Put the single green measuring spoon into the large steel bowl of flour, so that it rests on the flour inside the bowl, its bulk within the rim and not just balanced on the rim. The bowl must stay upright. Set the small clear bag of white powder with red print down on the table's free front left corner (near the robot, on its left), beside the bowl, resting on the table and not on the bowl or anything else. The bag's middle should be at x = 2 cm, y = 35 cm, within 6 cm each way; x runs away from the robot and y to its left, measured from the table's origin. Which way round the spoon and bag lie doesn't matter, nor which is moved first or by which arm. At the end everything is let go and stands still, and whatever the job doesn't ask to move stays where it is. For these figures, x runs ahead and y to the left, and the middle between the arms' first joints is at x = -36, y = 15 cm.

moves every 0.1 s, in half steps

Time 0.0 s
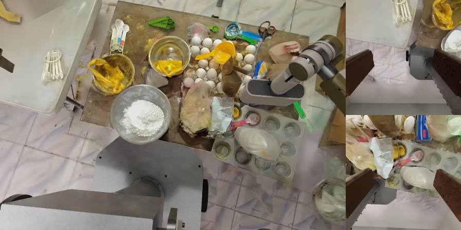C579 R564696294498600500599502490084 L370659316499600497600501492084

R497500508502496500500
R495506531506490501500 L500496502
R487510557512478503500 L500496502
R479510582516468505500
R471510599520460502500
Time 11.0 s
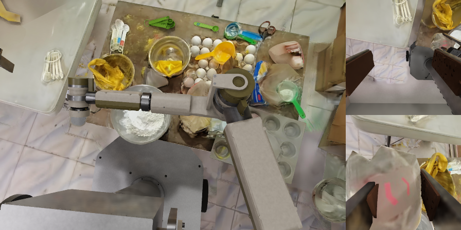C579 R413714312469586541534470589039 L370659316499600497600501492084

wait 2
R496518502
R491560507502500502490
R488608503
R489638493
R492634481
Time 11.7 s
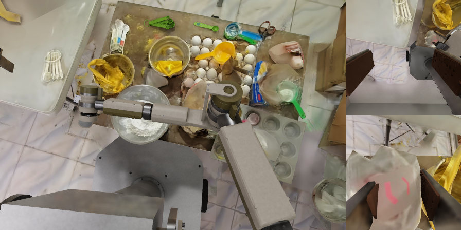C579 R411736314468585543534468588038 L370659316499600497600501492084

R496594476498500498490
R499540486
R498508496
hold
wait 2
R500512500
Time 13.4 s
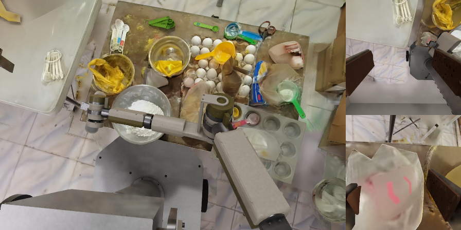C579 R410751311469585541534469589063 L370659316499600497600501492084

hold
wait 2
R502496500
R504492498
R505486491
R505482491
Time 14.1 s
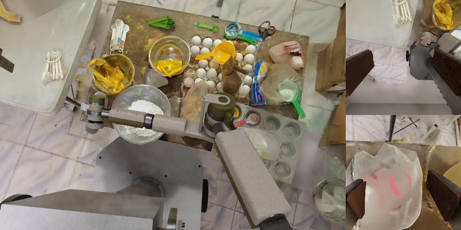C579 R411749310469585542534469589063 L370659316499600497600501492084

R507478491
R509476489
R507482493
R502492498
hold
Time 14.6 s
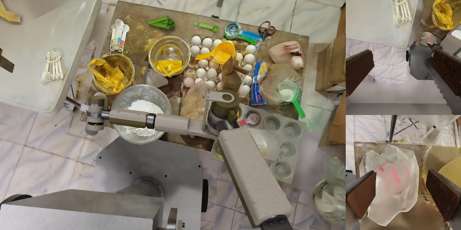C579 R412746309469585542534469589063 L370659316499600497600501492084

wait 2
R498484502
R494440505500502502500
R493390507500502504500
R494354499503500506500
R501340484
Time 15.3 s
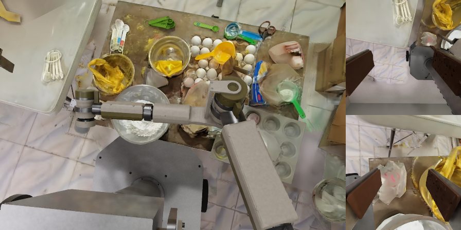C579 R411722307467585541536471589063 L370659316499600497600501492084

R509348467502498498500
R516372458502498496500
R521404462504498496500
R516444474504498496500
R507478493
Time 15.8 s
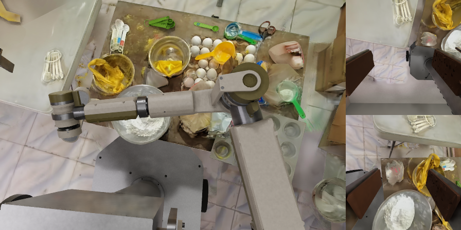C579 R415697298469585542534469589063 L370659316499600497600501492084

R500494500
hold
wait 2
R503502512498500500500
R514508543494504501500
R532516583490508501500
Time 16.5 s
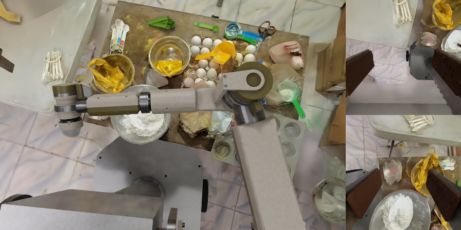C579 R417698304469586540535471589063 L370659316499600497600501492084

R552526624486512501500
R577534658482518506500
R607544683483522508500
R643556700485524509500
R680564706487526513500
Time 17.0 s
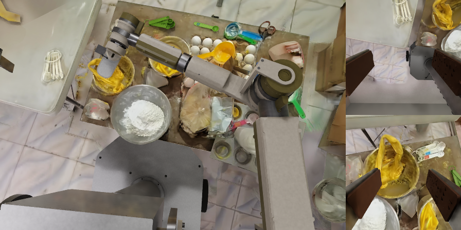C579 R443708349469589532550486586063 L370659316499600497600501492084

R718572703493530513500
R750578690497534510500
R772580666501532506500
R779574631504532502500
R770566598506530499500
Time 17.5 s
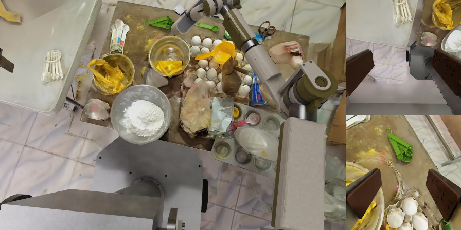C579 R509727393473587542572490569063 L370659316499600497600501492084

R733554565506524497500
R684542537506520497500
R610524518504512498500
R543510504
R506502499
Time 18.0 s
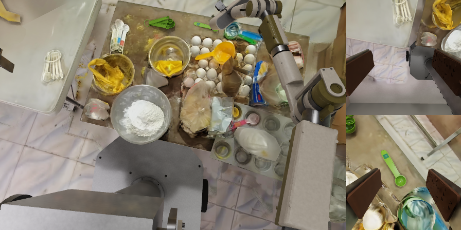C579 R542734401479586548579486559063 L370659316499600497600501492084

hold
hold
hold
R502530502
R504586504502502502500
R502600498
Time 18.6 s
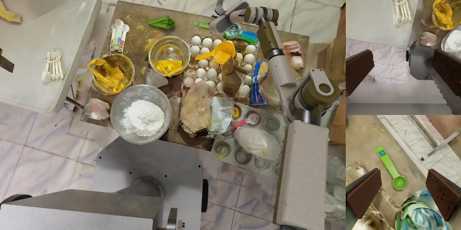C579 R543744402479585549580486559063 L370659316499600497600501492084

R499558492
R498514496
hold
hold
hold
R498512502500502500484
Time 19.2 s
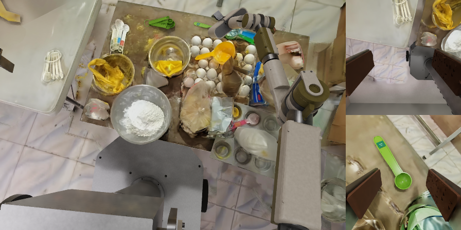C579 R543749402479585549580486558057 L370659316499600497600501492084

R500522504502502500484
R498520504
R500518502
R498516502
R500514500
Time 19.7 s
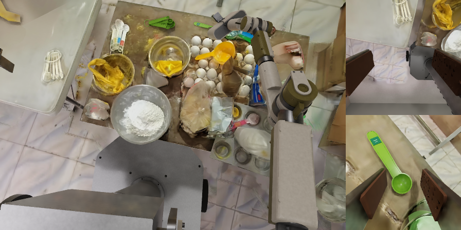C579 R543753403479584549580486558047 L370659316499600497600501492084

R500510500
R500504500500500500460
R498502500500500500460
R498502500500500500474
R498500500500500500474
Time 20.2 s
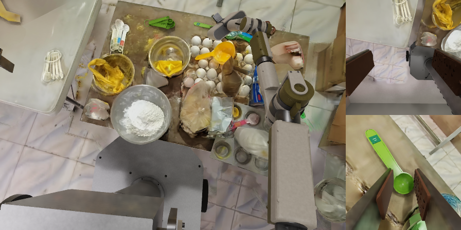C579 R543754403479584550581486558027 L370659316499600497600501492084

R500500500500500500474
R500496498
R500490498
R500480498
R498474498
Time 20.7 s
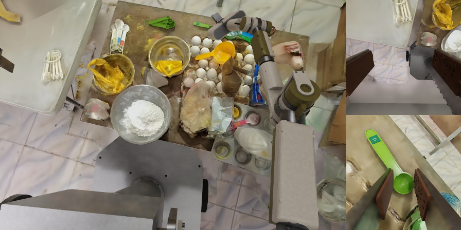C579 R542752402479584549581486557027 L370659316499600497600501492084

R500474500
R500474498
R498472496
R498474496
R500486500
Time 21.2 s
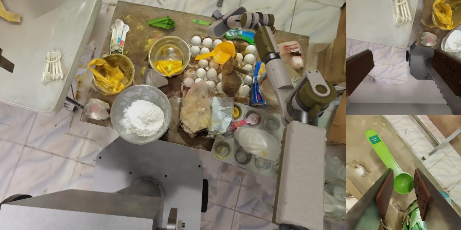C579 R541746401479584550581486558027 L370659316499600497600501492084

R500496500
hold
hold
R496498498
R477490494498500502490
R454478484494498505490
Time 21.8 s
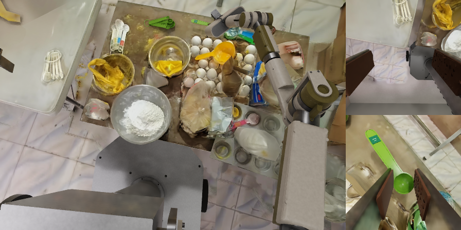C579 R538744400478585548581488558027 L370659316499600497600501492084

R436466476495496507490
R420456465495494507490
R411450452492494505490
R408442442492494503490
R407436430494494503490
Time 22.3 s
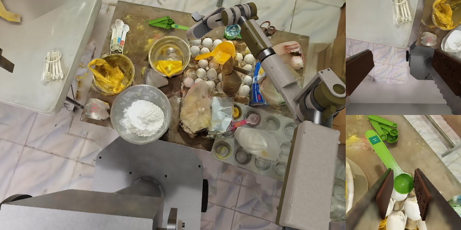C579 R515732387472587541579496562027 L370659316499600497600501492084

R412432420496496500490
R422432413496496498490
R429432406498498496490
R441432403
R451434402504500496490
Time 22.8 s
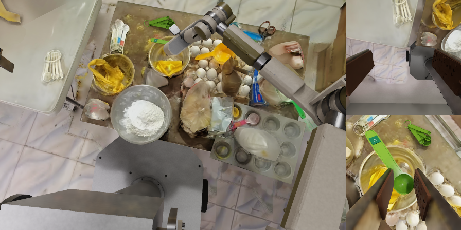C579 R496715362474589538578496562027 L370659316499600497600501492084

R463440403507502493490
R471444408510502495490
R482450415510502497490
R489456425510502497490
R492462436510502497490
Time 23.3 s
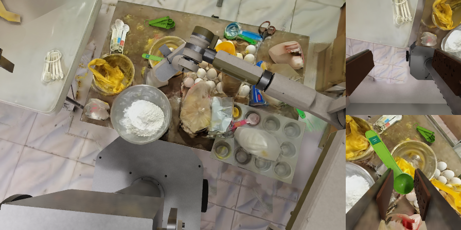C579 R490702339479586546580489559027 L370659316499600497600501492084

R495470448508502499490
R499478464506502499490
R500488480
R499494492
hold
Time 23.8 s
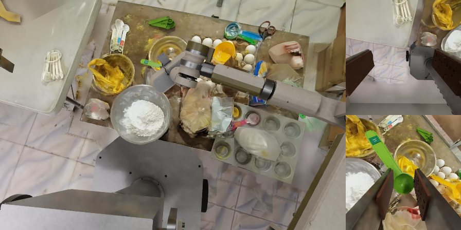C579 R490698332480585549580486558027 L370659316499600497600501492084

hold
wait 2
R497516494
R492554475500500496490
R483598447497498492490
R468626419495496492490
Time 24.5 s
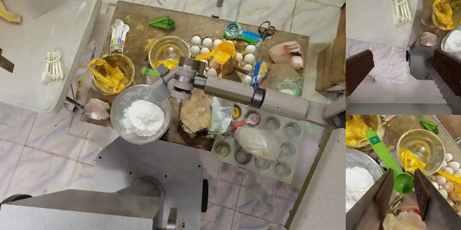C579 R488712325483586549580483558027 L370659316499600497600501492084

R457634400497498494490
R443624387
R437600383498498504490
R438574391499498510490
R450548412501500510490
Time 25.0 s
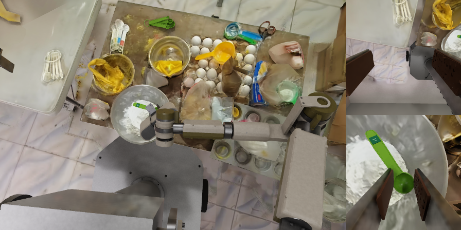C579 R475737300481585550580484557027 L370659316499600497600501492084

R467526443501502506490
R486510475
R495502494
hold
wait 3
R500512500
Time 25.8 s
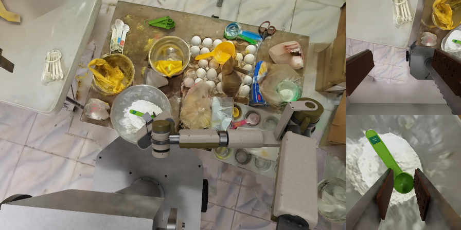C579 R472740294480584550581486557027 L370659316499600497600501492084

R500522500
R500526498
R502518498
R502514498
R500516500
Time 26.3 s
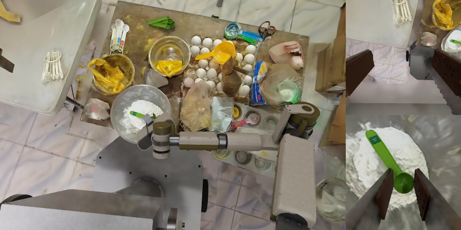C579 R472744294480584550581486557027 L370659316499600497600501492084

R500514500
R500510500
R500504500500498500518
R502502500500498500518
R502500500500500500513
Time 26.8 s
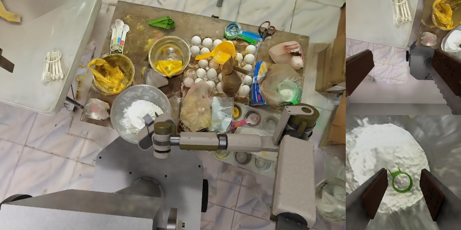C579 R472746294479584550581486557044 L370659316499600497600501492084

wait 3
R500496500
R500490500
R500482500
R500478500
R502474498
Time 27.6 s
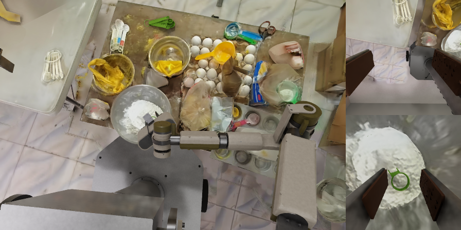C579 R472742294480585550581486557044 L370659316499600497600501492084

R502472496
R502476498
R500488500
hold
hold
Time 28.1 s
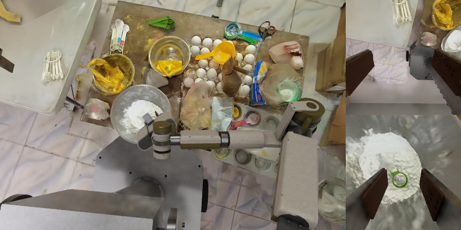C579 R473739294480584550581486557044 L370659316499600497600501492084

hold
R505488510
R517456531
R527418550
R533392557
R531392549
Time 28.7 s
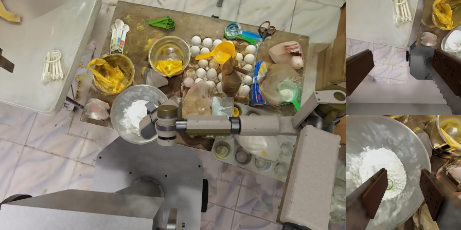C579 R478722302480585549581486558044 L370659316499600497600501492084

R519424534
R507468515
R502492504
hold
hold
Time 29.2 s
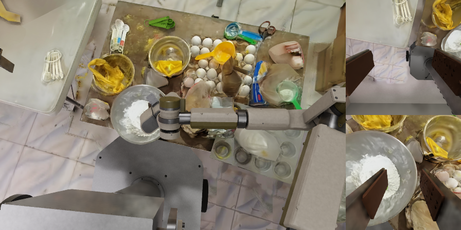C579 R479715305480584550581486557044 L370659316499600497600501492084

hold
hold
hold
hold
hold
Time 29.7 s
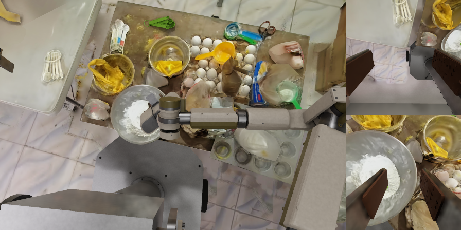C579 R479715305480584550581486557044 L370659316499600497600501492084

hold
hold
hold
hold
hold
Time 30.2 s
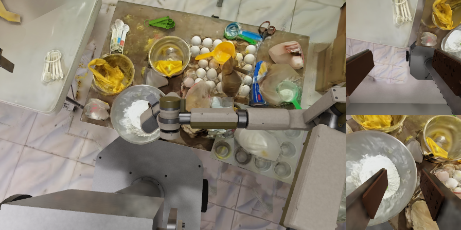C579 R479715305480584550581486557044 L370659316499600497600501492084

done
